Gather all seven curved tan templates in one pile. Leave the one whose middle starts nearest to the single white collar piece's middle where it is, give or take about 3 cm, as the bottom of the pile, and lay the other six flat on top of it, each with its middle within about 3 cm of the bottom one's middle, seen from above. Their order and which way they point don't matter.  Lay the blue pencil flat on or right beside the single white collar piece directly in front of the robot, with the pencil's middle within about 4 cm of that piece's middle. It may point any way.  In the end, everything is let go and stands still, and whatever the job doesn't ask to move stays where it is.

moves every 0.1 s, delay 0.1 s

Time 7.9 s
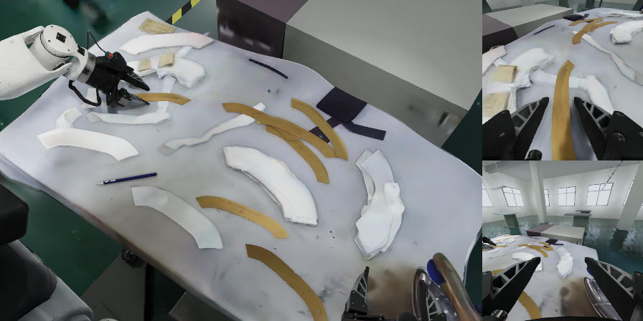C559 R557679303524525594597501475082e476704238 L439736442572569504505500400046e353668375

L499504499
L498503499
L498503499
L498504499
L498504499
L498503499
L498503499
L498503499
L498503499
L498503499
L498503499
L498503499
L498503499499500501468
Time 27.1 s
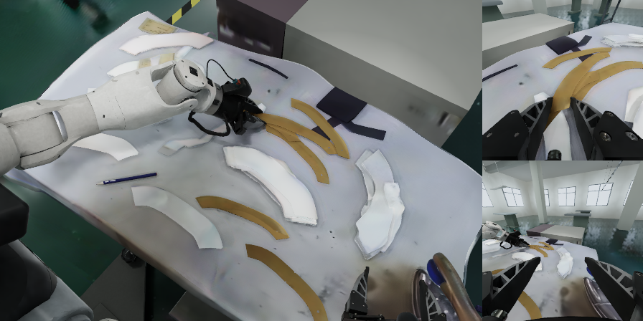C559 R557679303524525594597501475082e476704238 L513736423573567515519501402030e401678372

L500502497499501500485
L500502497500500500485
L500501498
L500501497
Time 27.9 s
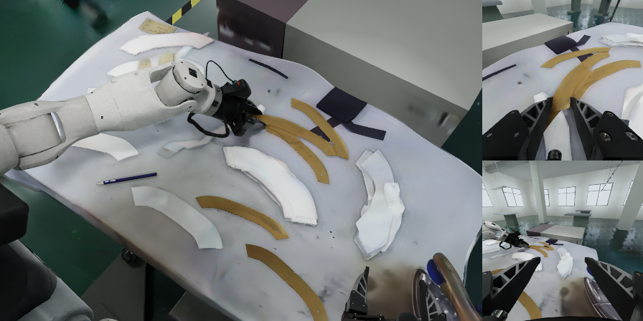C559 R557679303524525594597501475082e476704238 L512736422572568514519501402030e399679372

L496477495
L499469495
L501473497
L502480498
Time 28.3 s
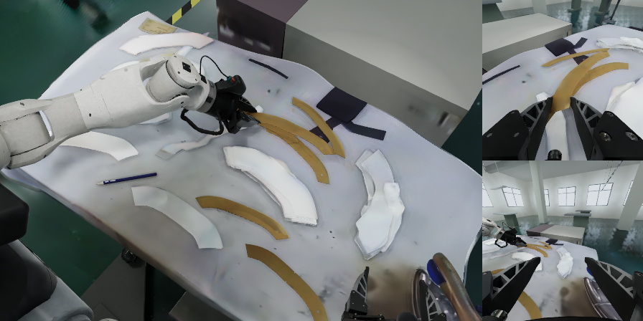C559 R557679303524525594597501475082e476704238 L509729420571569514519500402030e394679373

L502488499
L503491501
L502494502
L503494502
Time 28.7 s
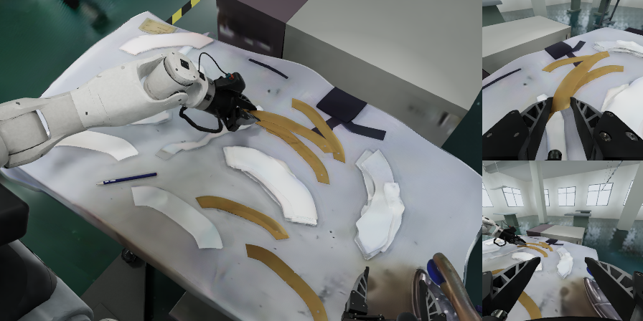C559 R557679303524525594597501475082e476704238 L509727419572568514519500402030e393679373

L503494502
L503493501
L503494500
L502497500
L501498501
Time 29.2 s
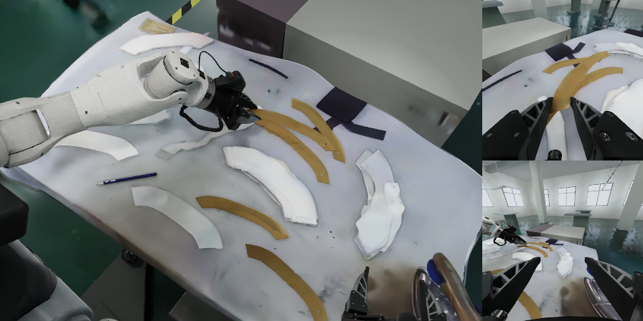C559 R557679303524525594597501475082e476704238 L509726419572568514519500402030e393679373

hold
hold
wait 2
L495499492
L491497485
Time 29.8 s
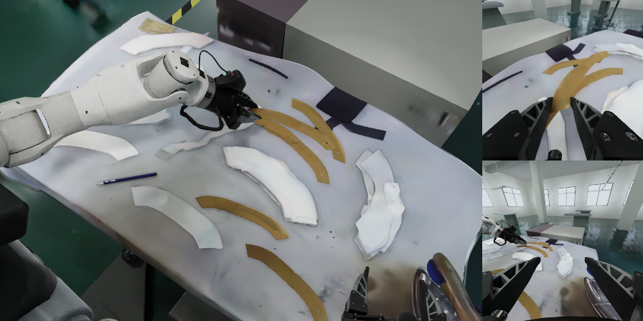C559 R557679303524525594597501475082e476704238 L509725419573567514519500402030e392680373

L482495468
L476491455500499500490
L472492446
L472491443e461515483
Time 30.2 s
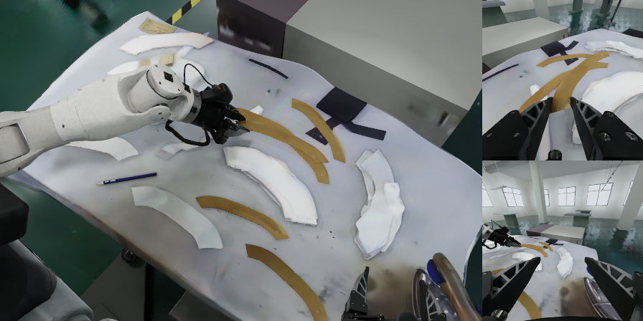C559 R557679303524525594597501475082e476704238 L500723406572568516521500402030e381686369

L470497443500500499490e461512482
L470502442500499500490
L470509441
L471510444e465504480
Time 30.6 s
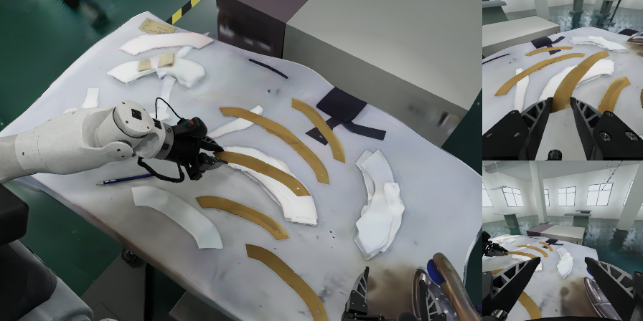C559 R557679303524525594597501475082e476704238 L488724384572568517523500403030e366691360

L476516455500500499490e469497488
L481520464
L489520480
L496518492
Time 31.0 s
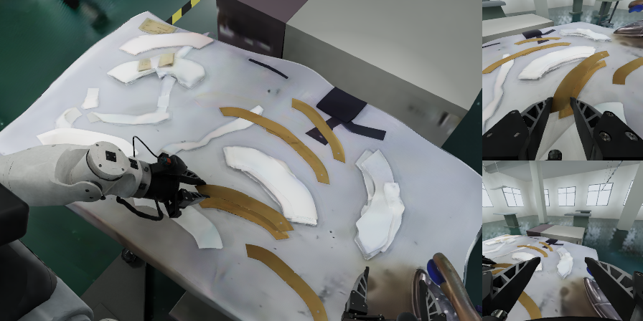C559 R557679303524525594597501475082e476704238 L479730368572567517523500403030e355692354

L499513499
L498509498e500495508
L499504499e500494508
hold
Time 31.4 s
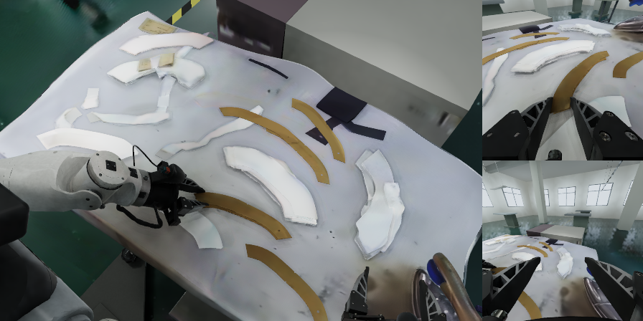C559 R557679303524525594597501475082e476704238 L478734366572567517523500403030e354691355

hold
hold
L499500500500500501514
L499500500500500501511
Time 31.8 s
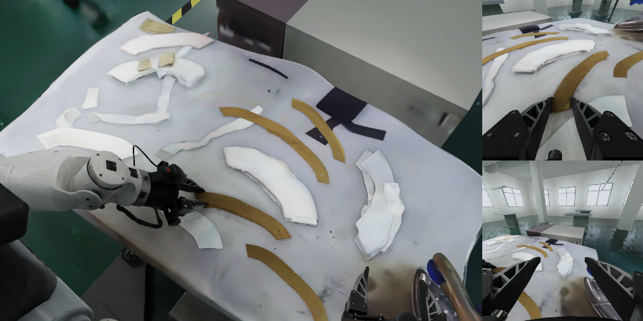C559 R557679303524525594597501475082e476704238 L478735366572567517523500403031e354691356

L498494499500500500507
L497488499
L495479504
L494473509500501500500e495485516
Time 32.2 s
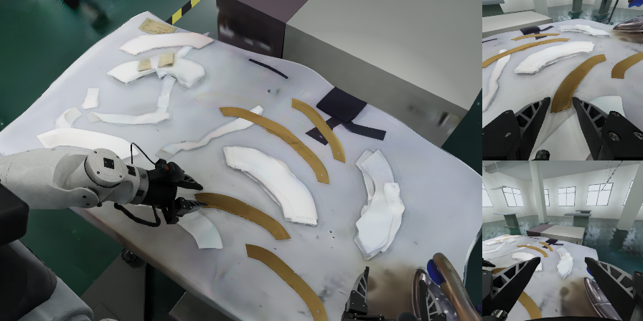C559 R557679303524525594597501475082e476704238 L477731366572567517523500403040e353690357

L499474527501503500500e497476527
L503480541501505500500
L505487554501505501500
L506491562501505501500
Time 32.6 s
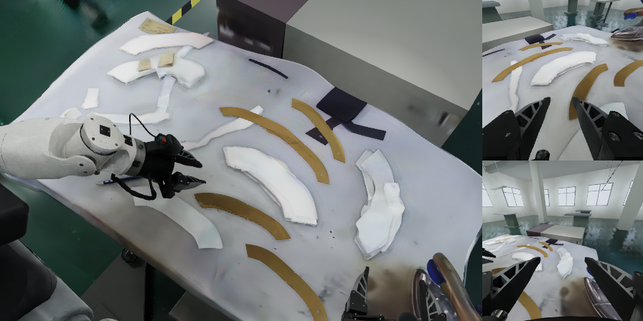C559 R557679303524525594597501475082e476704238 L478722378573567512517499402040e353681365

L507495565501506501500
L506499565500506502500e518475525
L506505564500505502500e523479522
L506508565501504501500
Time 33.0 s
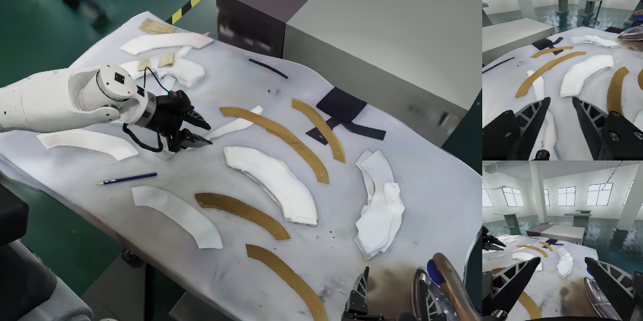C559 R557679303524525594597501475082e476704238 L481720403573568505507500400040e360672375

L505513560500504501500
L505513558500504501500
L503510542500503502500
L500507529
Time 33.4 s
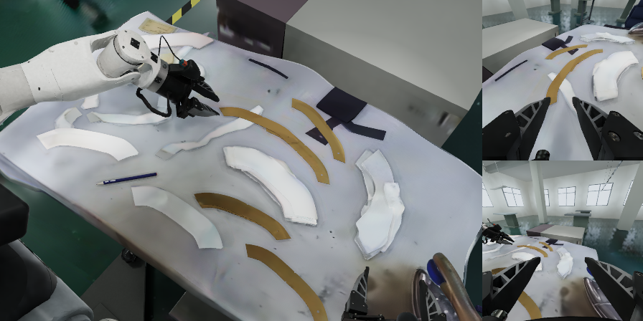C559 R557679303524525594597501475082e476704238 L485724425573568499498500400040e372668381

L500504514
L499502504
hold
hold
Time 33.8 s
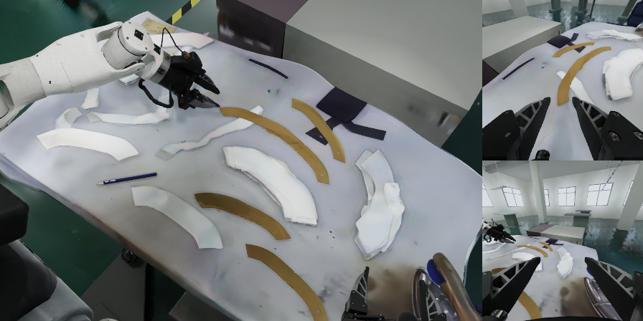C559 R557679303524525594597501475082e476704238 L485725430573569499499501400040e377667382

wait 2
L502504499
L505507499
L510515499
L513520500
L512522500
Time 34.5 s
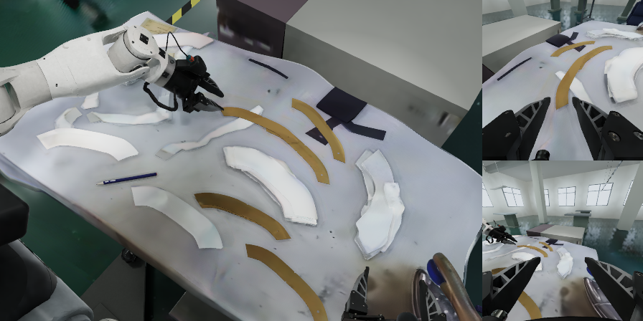C559 R557679303524525594597501475082e476704238 L488729430573569499498500400040e381668381

L509521501
L504516502
L501511501
L500506501
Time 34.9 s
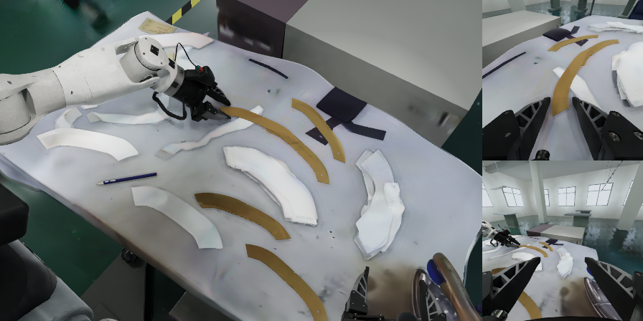C559 R557679303524525594597501475082e476704238 L491736430573569499498500400040e387670380

L500504500
L500503500500500500474
L499504500500500500474
L499503500500500500486
